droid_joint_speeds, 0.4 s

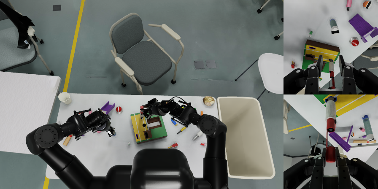R joints 91 -8 -29 61 -79 5 17, 442 47 232, 25 65 -71, -94 35 -1, 21. L joints -127 44 48 -112 74 -37 -5, 311 225 264, 17 -16 -97, 81 58 5, 36. Camera 28 29 1372, 41 3 -91, 6 -100 0

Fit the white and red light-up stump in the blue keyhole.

[-0.08, 0.05, -0.02, -0.09, -0.02, -0.04, 0.01, 1.00, 0.00, 0.00, 0.00, 0.00, 0.00, 0.00, 0.00, 0.59]
